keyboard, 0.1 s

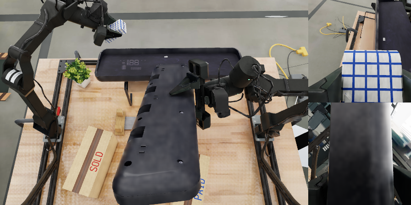R 51 557 249, -93 -13 -35, -13 -76 64, 53. L -139 704 618, 86 51 4, 14 -16 -98, 54. Camera 1015, 0 91 41, 100 0 0

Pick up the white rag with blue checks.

R> r5 s4 k6 e1 j1 x13 L> a5 r1 s2 x14
